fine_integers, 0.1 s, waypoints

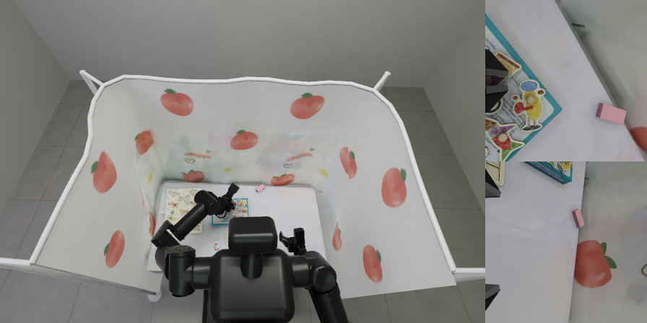R 251 -229 146, 80 12 -59, 14 -99 -1, 86. L 438 76 73, 38 -29 -88, -60 -80 0, 10. Camera -112 40 1499, 51 -2 -86, -1 -100 1
25058,-22921,14615,-27286,-1846,-13829,8583,43773,7639,7286,27514,-9225,7016,965

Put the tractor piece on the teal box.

25086,-22978,14605,-27301,-1753,-13813,8590,43905,7665,6790,27595,-9101,7100,476
